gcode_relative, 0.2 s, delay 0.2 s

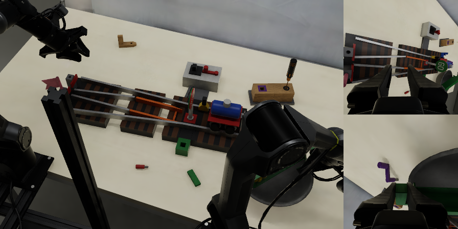R 284 -443 122, 49 14 -86, -72 63 -30, 18. L 292 247 207, 40 -43 -81, 28 -78 56, 28. Camera -360 -317 960, 57 25 -78, 40 -92 0

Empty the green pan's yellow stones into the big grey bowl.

T1 G91 G1 X-11.1 Y-5.0 Z-3.0 A3.8 B-4.3 C-5.0 S0.0
T2 G91 G1 X0.0 Y0.0 Z0.0 A0.0 B0.0 C0.0 S28.3
